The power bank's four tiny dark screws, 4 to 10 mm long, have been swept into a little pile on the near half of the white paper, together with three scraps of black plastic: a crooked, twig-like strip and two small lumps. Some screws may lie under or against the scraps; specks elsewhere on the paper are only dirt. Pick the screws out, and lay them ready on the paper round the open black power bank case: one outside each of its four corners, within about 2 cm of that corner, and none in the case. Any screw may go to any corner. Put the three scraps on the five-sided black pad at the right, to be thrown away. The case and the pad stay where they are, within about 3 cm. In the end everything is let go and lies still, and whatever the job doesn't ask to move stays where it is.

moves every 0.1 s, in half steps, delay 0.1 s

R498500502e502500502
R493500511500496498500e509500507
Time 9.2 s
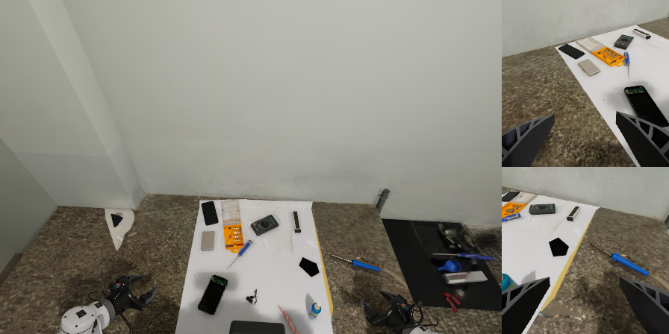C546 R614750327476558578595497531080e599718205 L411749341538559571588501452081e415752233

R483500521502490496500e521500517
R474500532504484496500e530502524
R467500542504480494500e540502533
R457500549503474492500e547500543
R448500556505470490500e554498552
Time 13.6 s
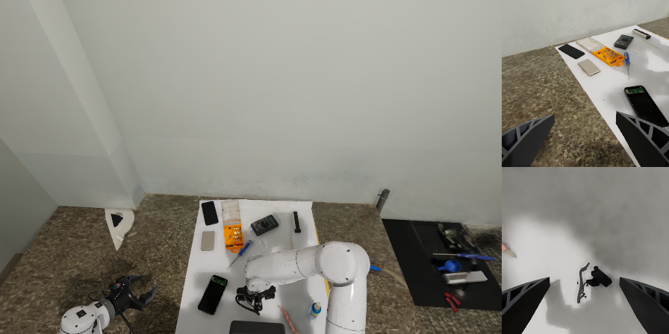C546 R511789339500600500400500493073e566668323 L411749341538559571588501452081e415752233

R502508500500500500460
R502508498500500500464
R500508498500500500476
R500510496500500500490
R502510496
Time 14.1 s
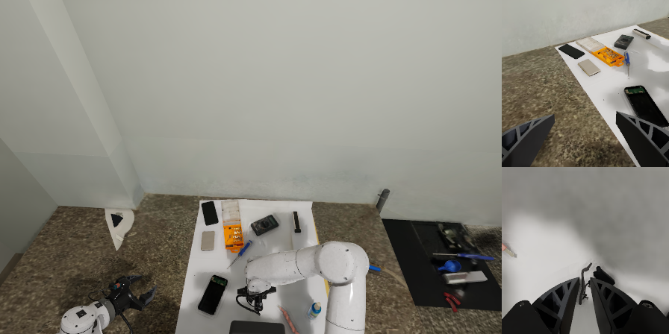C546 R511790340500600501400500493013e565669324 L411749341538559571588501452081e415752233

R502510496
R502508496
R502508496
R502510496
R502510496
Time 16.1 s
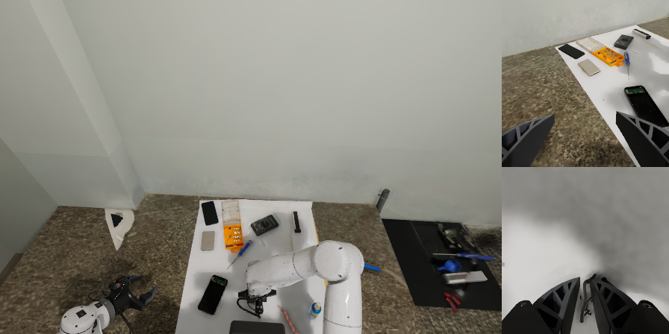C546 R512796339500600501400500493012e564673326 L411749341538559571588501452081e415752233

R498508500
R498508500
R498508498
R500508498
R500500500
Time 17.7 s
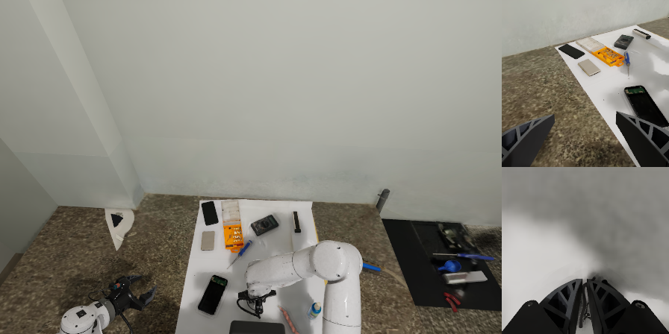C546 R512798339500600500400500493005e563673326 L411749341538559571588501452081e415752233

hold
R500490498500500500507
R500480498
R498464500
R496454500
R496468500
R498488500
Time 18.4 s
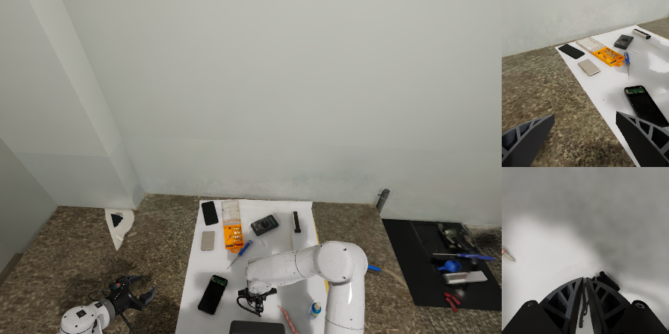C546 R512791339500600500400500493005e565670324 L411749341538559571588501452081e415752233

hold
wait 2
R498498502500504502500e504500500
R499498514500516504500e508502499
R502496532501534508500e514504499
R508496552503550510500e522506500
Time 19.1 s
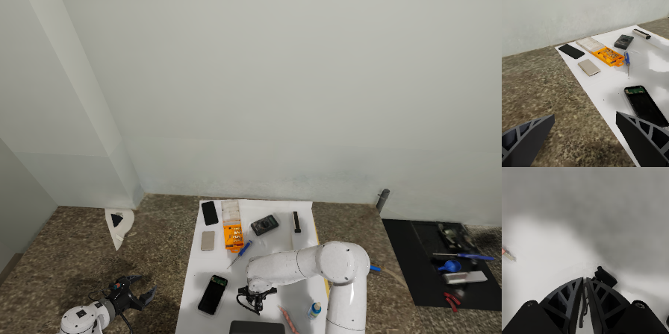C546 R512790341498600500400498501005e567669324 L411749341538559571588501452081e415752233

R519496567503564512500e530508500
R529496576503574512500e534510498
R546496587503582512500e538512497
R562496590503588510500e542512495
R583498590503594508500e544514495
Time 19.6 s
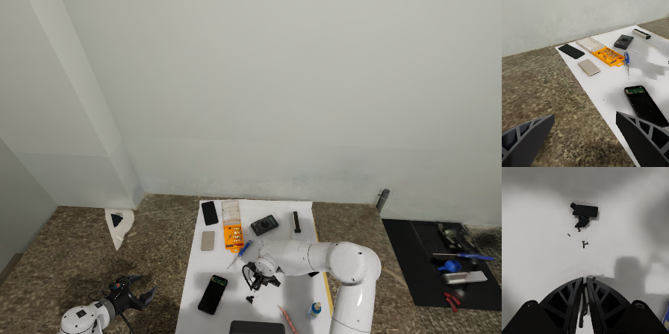C546 R519789359490599507422488561005e575671323 L411749341538559571588501452081e415752233

R596500579500596506500e546514493
R611502566498596502500e545516491
R618504552494594500500e543516491
R617506534492588501500e541516489
R614508518490580499500e539516489
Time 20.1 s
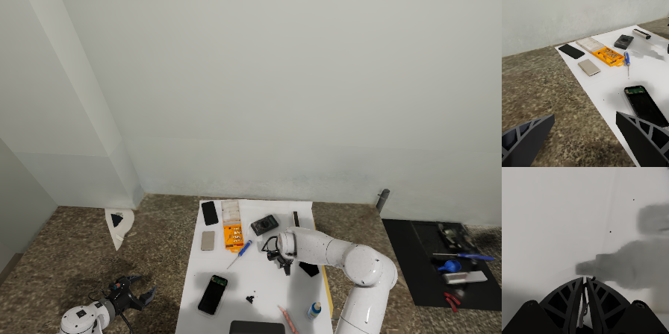C546 R545789376496599511497489599005e585675321 L411749341538559571588501452081e415752233

R603508505488572499500e533514490
R586508496488562499500e529512490
R570506491490550499500e523510490
R549506491492536501500e518508493
R530504494496520500500e512506495
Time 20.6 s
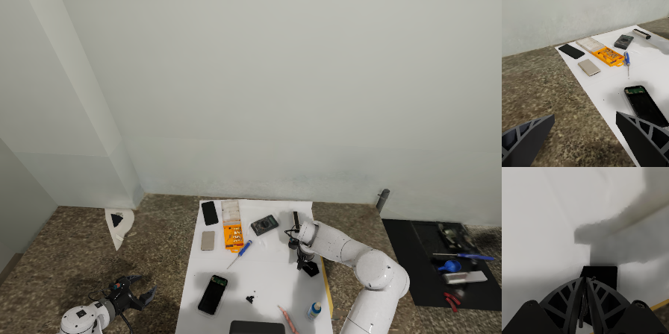C546 R567790375500600502551499586005e593678319 L411749341538559571588501452081e415752233

R514502499498508500500e504504500
R504502500
hold
hold
hold
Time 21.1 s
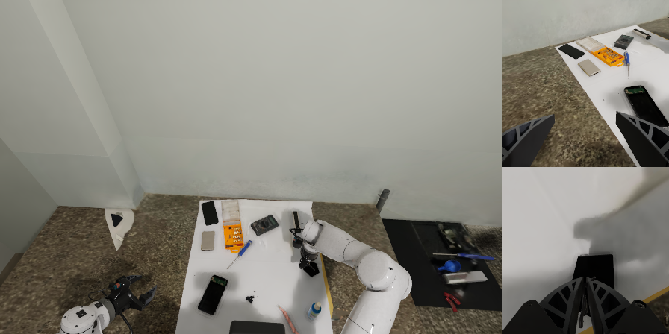C546 R569790375500600500556500583005e594678318 L411749341538559571588501452081e415752233

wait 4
R500510500
R500518500
R500520500
R498518502
R498516502e483498509
R498514502e483496509
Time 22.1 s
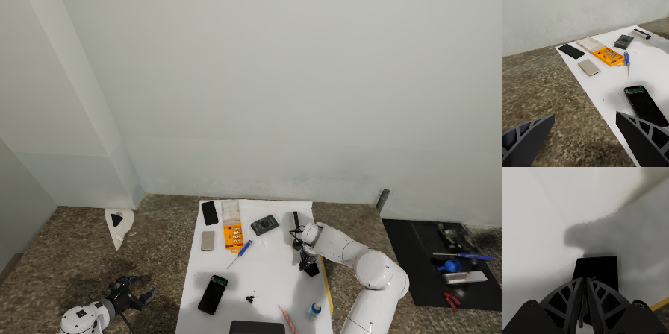C546 R569795375499600500556501583005e593680319 L411749341538559571588501452081e415752233

R504506502
hold
R500502500
R500502500500500500514
R500502500500500500508
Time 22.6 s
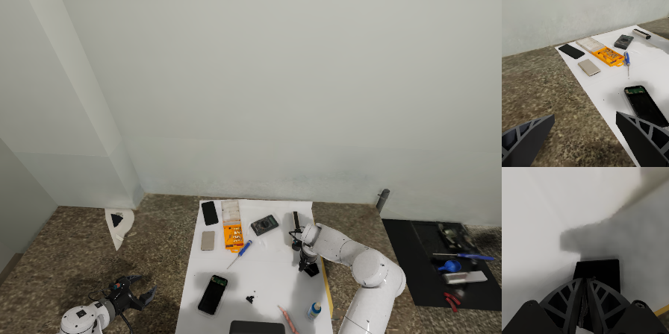C546 R569796375500600500556500583007e591680320 L411749341538559571588501452081e415752233

hold
hold
hold
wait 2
R500490500
R500480500
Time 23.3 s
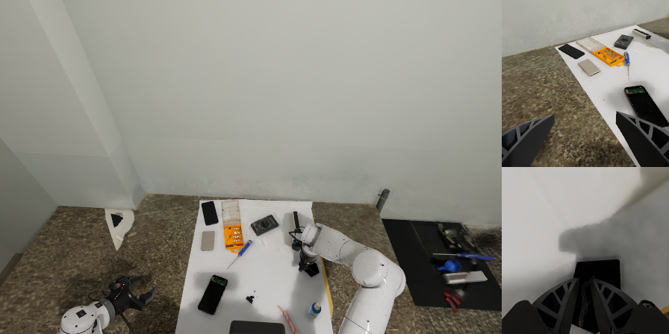C546 R569796375500600500556500583013e591680320 L411749341538559571588501452081e415752233

R498470500500500500506
R500466500500500500506e489470493
R500478500e488478495
R502492500
hold
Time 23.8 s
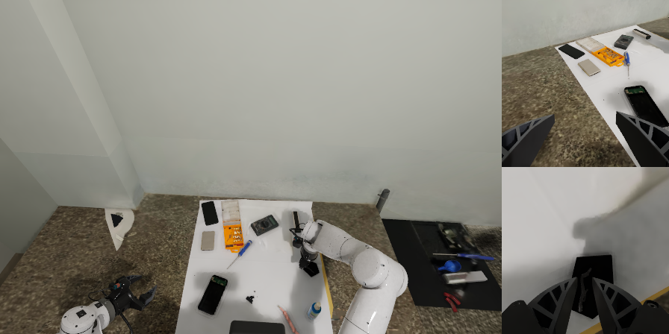C546 R569790375500600500556500583018e590676319 L411749341538559571588501452081e415752233

hold
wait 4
R492498501e496498500
R472496504502500502500e488496503
R442494506504498504500e478492508
R414490504507498508500e468488508
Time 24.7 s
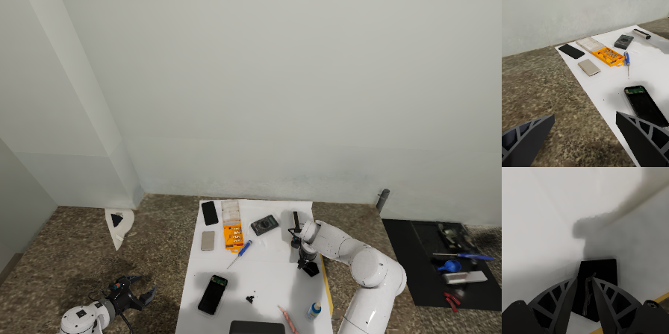C546 R566790375499600501557500582018e588675320 L411749341538559571588501452081e415752233

R392488500507498510500e461484511
R379488490507498510500e453482511
R372488479507498508500e447482510
R371490467504498506500e441482510
R374494453500500504500e436482508
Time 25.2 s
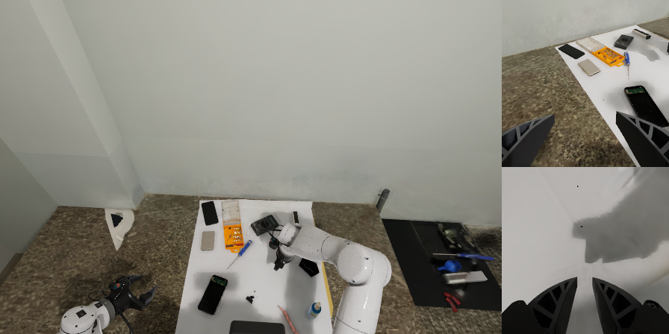C546 R537788373491599506557500582018e577671322 L411749341538559571588501452081e415752233

R384498440e434484507
R397502429498500498500e436486502
R414506422496502496500e438488500
R432510419493502492500e440490498
R448510421493500490500e444492496
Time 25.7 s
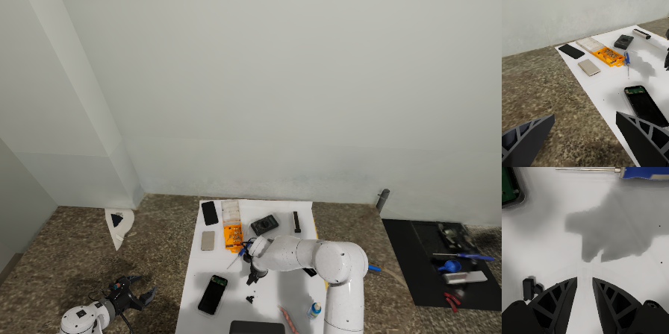C546 R512788356492600504560502580018e562667323 L411749341538559571588501452081e415752233

R461510427495500490500e452494495
R474508438495500490500e462496495
R485506451495500492500e472498496
R492502472e484498497
R495500488e492498499
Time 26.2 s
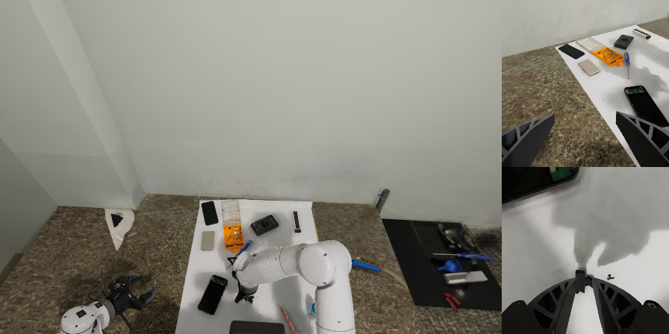C546 R505790341499600500562501579018e552666322 L411749341538559571588501452081e415752233

hold
hold
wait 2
R494510504
R491520509
R491522511
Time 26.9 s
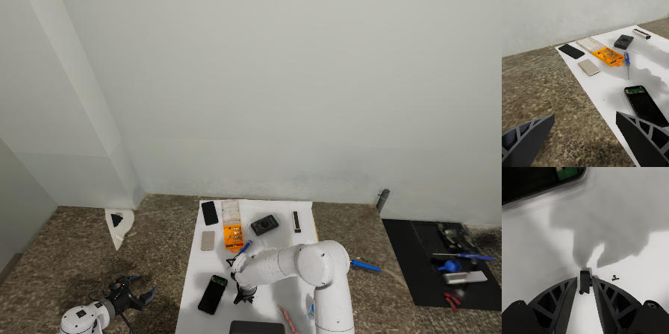C546 R504791340499600500561501579018e551666322 L411749341538559571588501452081e415752233

R498522506
R500524502
R502522500
R502518502
R502512502
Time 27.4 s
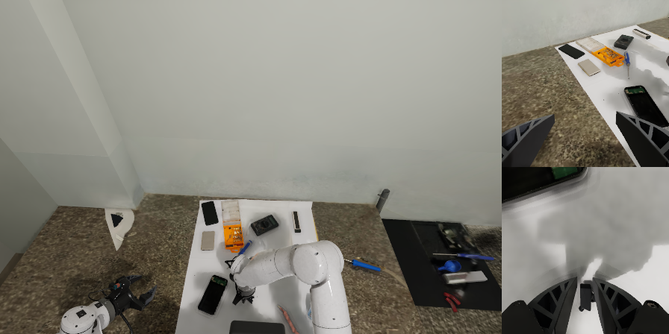C546 R503796341499600500561501579018e549670324 L411749341538559571588501452081e415752233

R502508502
R502504502500500498494
R504502502500500498494
R502502500500500500490
R502502500500500500492
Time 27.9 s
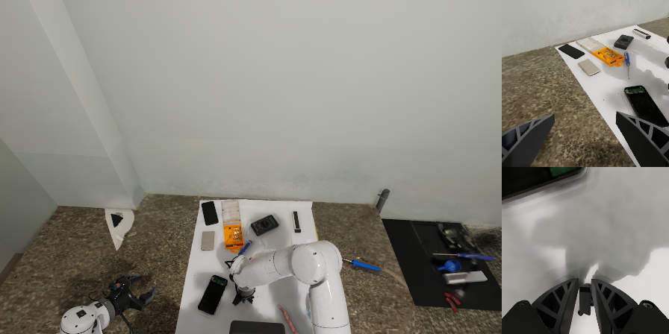C546 R503798341500600500561500579013e548671325 L411749341538559571588501452081e415752233

R502502500500500500493
R502502502500500500495
R502502502500500500495
R502492500500500500504
R502482500
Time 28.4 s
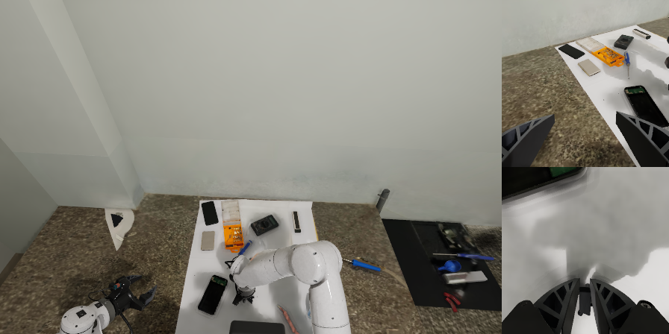C546 R503797341500600500561500579011e548671325 L411749341538559571588501452081e415752233

R502464502
R500456500
R498470502
R498490500
hold
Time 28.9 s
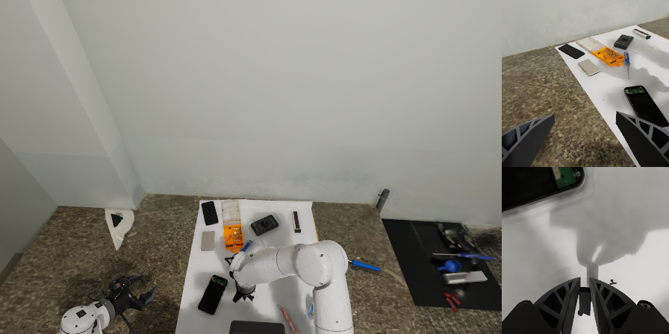C546 R503791342500600500561500579011e550666322 L411749341538559571588501452081e415752233

hold
R505498510500502500500e506500502
R519494541502506504500e522502504
R544490581505510508500e549504507
R582488613505514510500e571508507
R621488626505518508500e586512504
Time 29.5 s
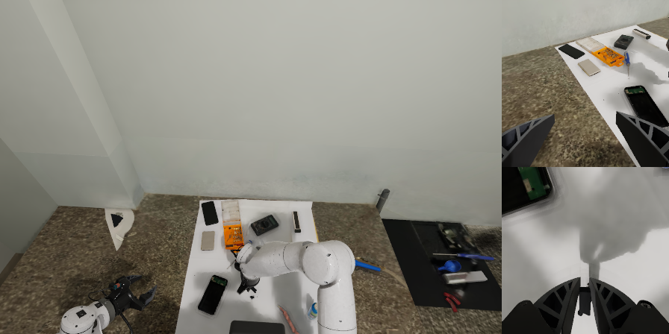C546 R508789352496600502564501577011e557667323 L411749341538559571588501452081e415752233

R659492621504522504500e596518499
R688500603502524500500e600522495
R708508574498526496500e597526489
R709514541495526492500e589528484
R690518515493522492500e577526483
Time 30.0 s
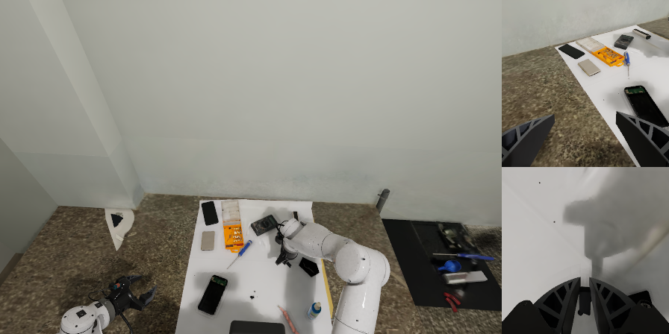C546 R551788377496600504576501565011e579672322 L411749341538559571588501452081e415752233

R648518498493518492500e557522484
R594512493496512494500e533514490
R538506495498506498500e514508497
R512504499
R504504500
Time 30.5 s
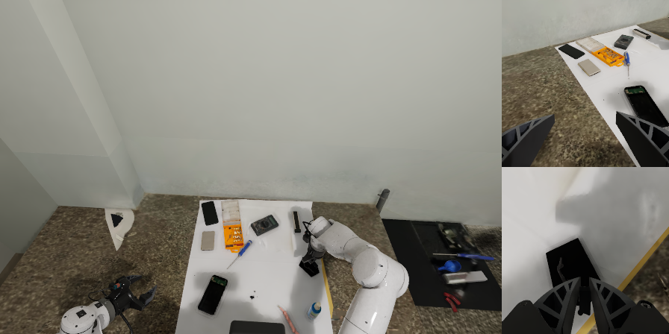C546 R577790377500600501582500557011e590675319 L411749341538559571588501452081e415752233

R504502500
R504502500
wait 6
R502510500
R502518500
R500520498
R498516500e481502511
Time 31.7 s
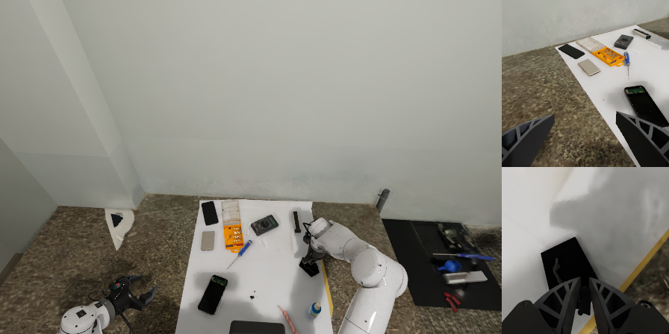C546 R578793377500600500583499556011e590677320 L411749341538559571588501452081e415752233

R498516502e477500512
R502514500
R500508500
R498504500
hold
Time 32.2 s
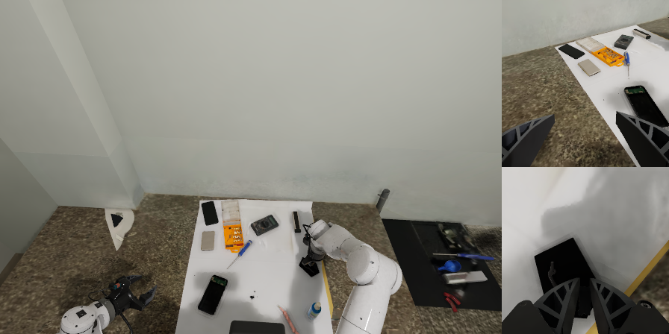C546 R578796377500600500583499556011e588677321 L411749341538559571588501452081e415752233

R498502500498498500514e486496505
R498502500500498500511e486496505
R498500500500500500507
hold
hold
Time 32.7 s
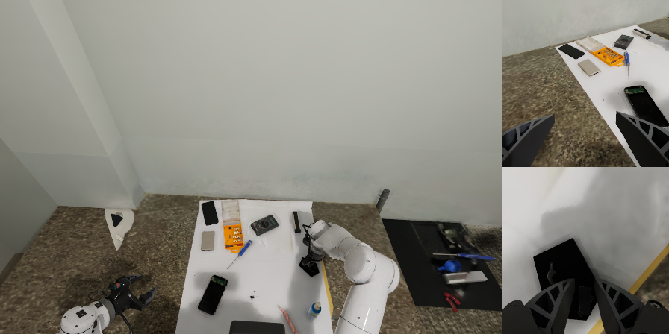C546 R578796377500600500583500556021e586677322 L411749341538559571588501452081e415752233

hold
R498488500
R500478500
R500472500500498500495
R500470500500498500495
R500482500
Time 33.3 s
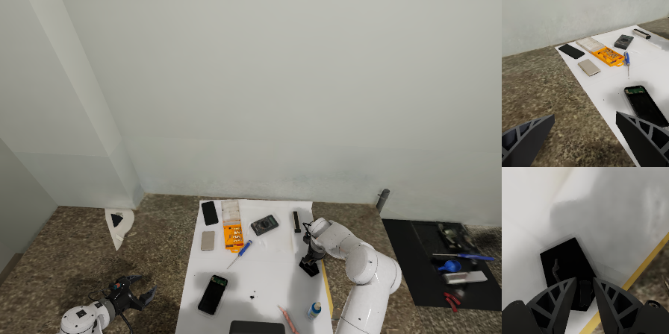C546 R578792377500600500582500557019e586675321 L411749341538559571588501452081e415752233

R500494500e490492501
Re490496503
hold
hold
hold
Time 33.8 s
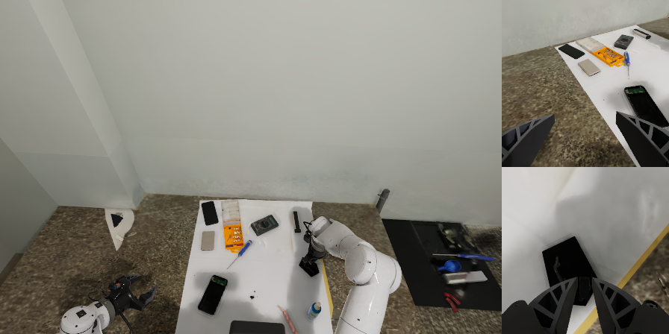C546 R578791377500600500582500557017e584673321 L411749341538559571588501452081e415752233

R472498500502498502500e492496503
R406496499504490504500e470490506
R323494486506478506500e441482512
R264494452505468508500e417476514
R251496405500464504500e404474509
R276500367498464498500e402478503
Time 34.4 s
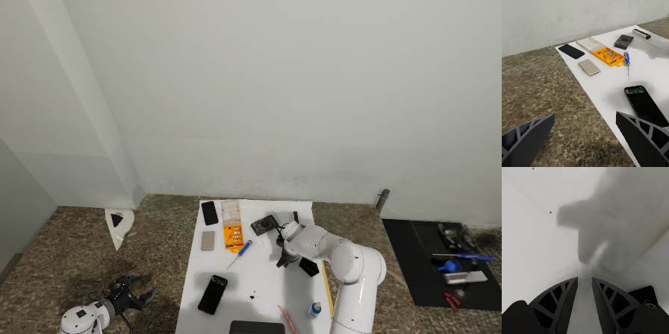C546 R542790371496600504574500568017e573669322 L411749341538559571588501452081e415752233

R325504348496464494500e410482498
R382506360493470492500e425488493
R435504404496480494500e452492495
R475502462500492498500e482496497
R495500492
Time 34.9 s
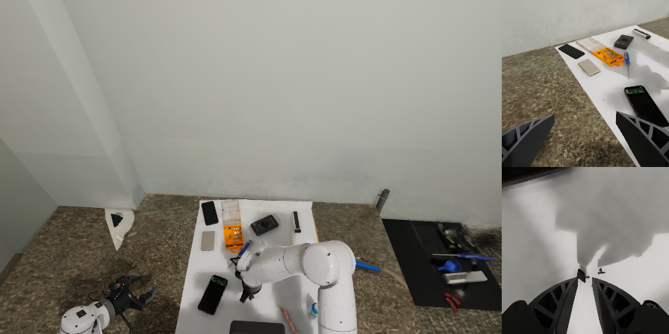C546 R509791342500600500556500583017e554666322 L411749341538559571588501452081e415752233

hold
hold
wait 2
R494510504
R490520507
R492522505
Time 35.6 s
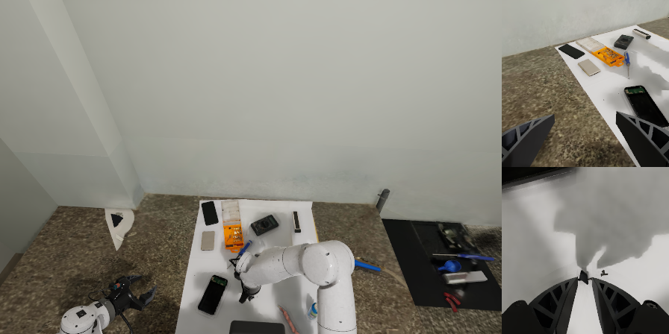C546 R508792342500600500556500583017e554666322 L411749341538559571588501452081e415752233

R498522502
R500522502
R502522500
R502518502
R502512502
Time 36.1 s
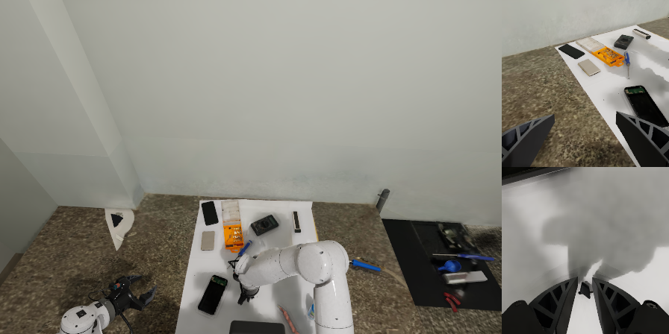C546 R507796342499600500556500583017e552670324 L411749341538559571588501452081e415752233

R502508500
R502506500500500498495
R502504500500500498495
R502502500500500500494
R502502500500500500495
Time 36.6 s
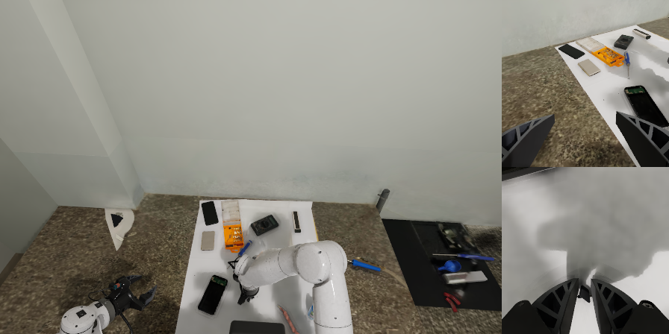C546 R507798342500600500556500583012e551671325 L411749341538559571588501452081e415752233

R502502500500500500495
R502502500500500500495
R502502500498500500495
R502502500498500500495
R502502500500500498507
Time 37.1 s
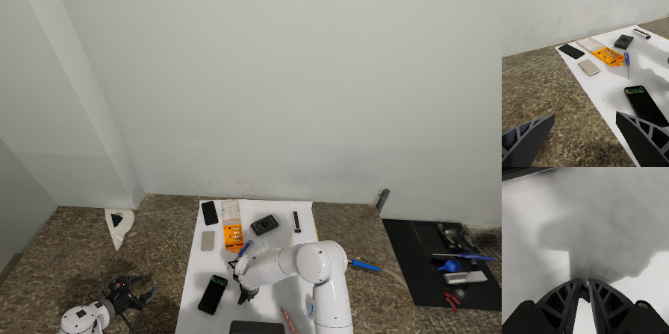C546 R507798342500600500556500583009e551671325 L411749341538559571588501452081e415752233

R502492500
R502482500
R500466500
R500456500
R498470500
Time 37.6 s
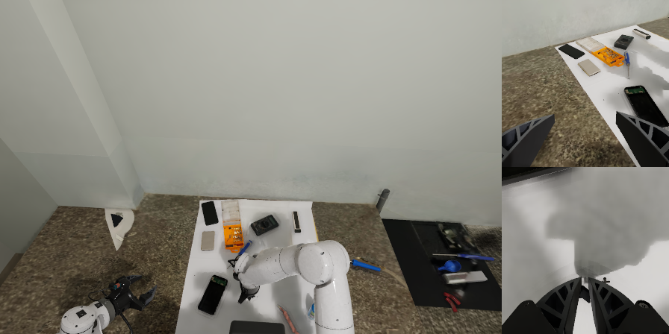C546 R507793343501600500556499583009e552668324 L411749341538559571588501452081e415752233

R498490500
hold
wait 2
R503500508500500502500e508502501
R513496537500502506500e522504504
R533492574503508510500e541510507
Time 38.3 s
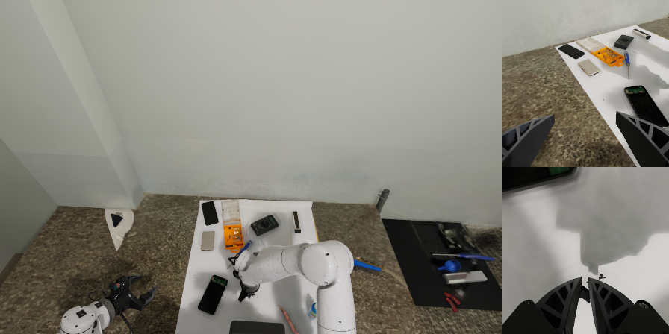C546 R507790344499600500556500583009e555666322 L411749341538559571588501452081e415752233

R566492606505514510500e559514508
R598492617505516508500e571520507
R633496619504518504500e579524505
R662502605502520500500e580528500
R682508583498520494500e578530497
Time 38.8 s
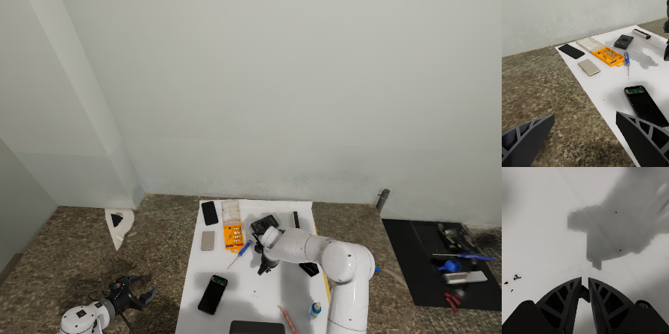C546 R530788370493600504564502577009e570670323 L411749341538559571588501452081e415752233

R686510557495520492500e572530493
R671512532495520492500e563526490
R639512512493516492500e547522491
R586510502496510494500e528514494
R536504501500506498500e512506497
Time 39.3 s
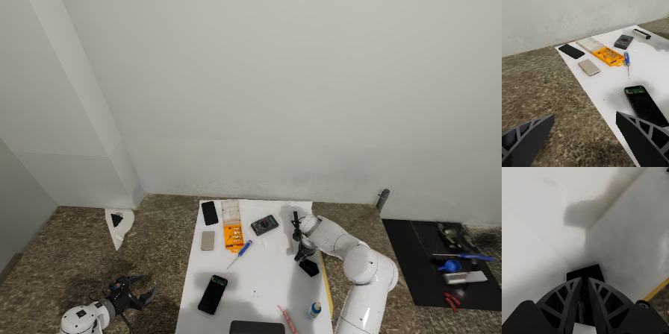C546 R569790381499600501574500567009e585676322 L411749341538559571588501452081e415752233

R508502499
hold
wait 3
R502512500
R502524500
R500532498
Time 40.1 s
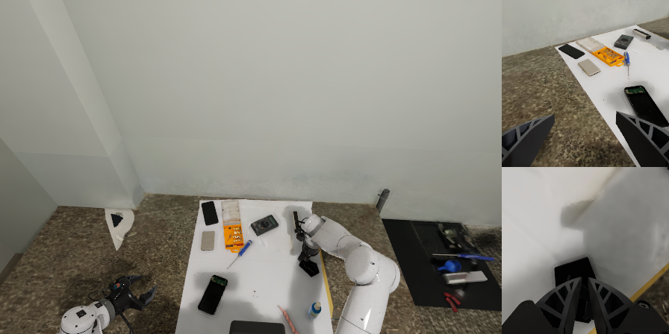C546 R572792381500600501575500566009e586677322 L411749341538559571588501452081e415752233

R500526500e481510513
R498514500e479502510
R502506500
R500502500498498498514
R500500500498500498510
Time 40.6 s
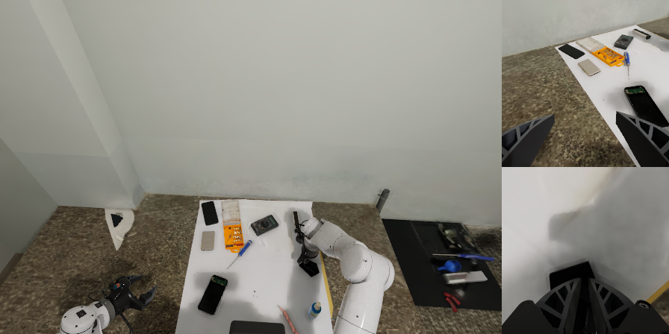C546 R572796381500600500575500566011e584679324 L411749341538559571588501452081e415752233

R500500500500500500505
hold
hold
hold
R500490500
R500480500
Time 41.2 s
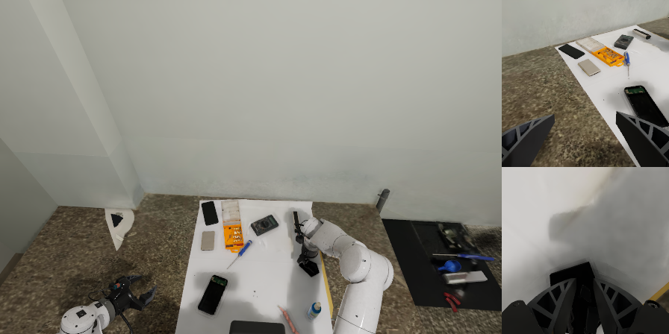C546 R572796381500600500575500566019e584678324 L411749341538559571588501452081e415752233

R504454500500500500540
R508432497500500500540
R522424500500500500540e494448474
R536426499500500500528e494452472
R554432498502500498516
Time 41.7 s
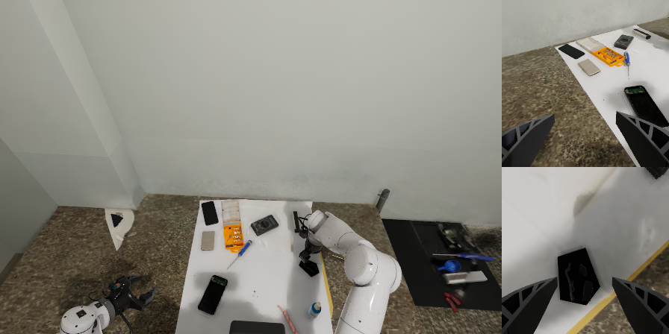C546 R575782380499600500575501566068e584670319 L411749341538559571588501452081e415752233

R558436498502500498506
R562446496
R560450498
R536472499
R512490501
